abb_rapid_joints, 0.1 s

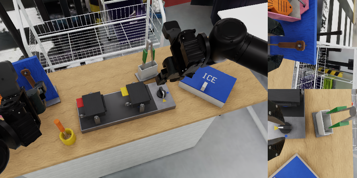R joints -78 -41 76 -83 -150 47 -78, 552 -178 212, 30 -1 -95, -4 -100 0, 32. L joints 63 120 48 -117 122 -3 52, 612 272 294, 84 9 -54, 12 -99 2, 39. Camera 155 77 835, 53 -17 -83, -30 -95 0
T_ROB_R: MoveAbsJ [-78.2,-41.4,75.6,-82.8,-149.9,46.5,-77.9], vmax, fine, tool0;
T_ROB_R: g_MoveTo 32.4;
T_ROB_L: MoveAbsJ [62.5,120.0,48.4,-117.0,121.6,-3.2,51.8], vmax, fine, tool0;
T_ROB_L: g_MoveTo 39.1;

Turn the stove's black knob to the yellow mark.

T_ROB_R: MoveAbsJ [-81.2,-42.0,78.5,-83.3,-151.4,45.9,-77.4], vmax, fine, tool0;
T_ROB_R: g_MoveTo 31.9;
T_ROB_L: MoveAbsJ [62.5,120.0,48.4,-117.0,121.6,-3.2,52.0], vmax, fine, tool0;
T_ROB_L: g_MoveTo 39.8;
